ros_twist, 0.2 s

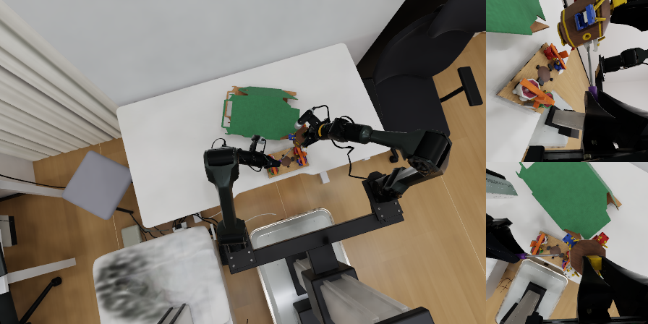R 287 -93 218, 30 16 -94, 48 -87 0, 19. L 216 53 164, -34 -85 -41, -43 -25 87, 13. Camera 42 257 1255, 20 -6 -98, -29 -96 0

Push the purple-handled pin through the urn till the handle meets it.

right_twist: {linear: {x: 0.000, y: 0.000, z: 0.000}, angular: {x: 0.00, y: 0.00, z: 0.00}}
right_gripper: {position: 0.000}
left_twist: {linear: {x: 0.006, y: -0.029, z: -0.001}, angular: {x: 0.00, y: -0.01, z: 0.00}}
left_gripper: {position: 0.000}
